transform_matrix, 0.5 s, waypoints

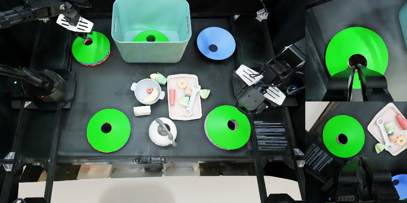R -128 -287 229, -17 17 -97, 70 72 0, 0. L 226 319 101, 17 -7 -98, -32 -95 2, 0. Camera -318 18 814, 31 -1 -95, -1 -100 1
right matrix: -0.696 0.697 -0.171 -0.128 0.676 0.717 0.169 -0.287 0.241 0.003 -0.971 0.229; gripper: 0.000
left matrix: 0.931 -0.323 0.172 0.226 -0.314 -0.946 -0.075 0.319 0.187 0.015 -0.982 0.101; gripper: 0.000

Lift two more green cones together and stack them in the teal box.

right matrix: -0.753 0.634 -0.175 -0.176 0.618 0.773 0.139 -0.318 0.224 -0.003 -0.975 0.133
left matrix: 0.930 -0.324 0.174 0.226 -0.316 -0.946 -0.075 0.319 0.189 0.015 -0.982 0.101
